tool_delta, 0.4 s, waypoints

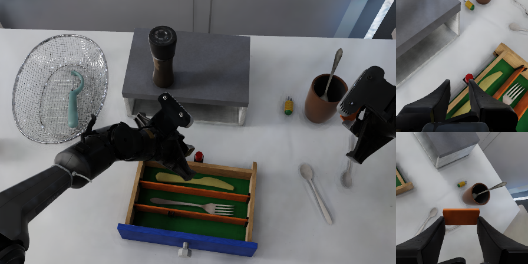R 293 597 371, -17 81 57, 60 -37 71, 45. L -9 742 381, 51 76 39, 62 -1 -78, 27. Camera 861, 2 87 48, 100 -3 0

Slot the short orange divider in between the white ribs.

R503493439491522555455 L565575512456500464499
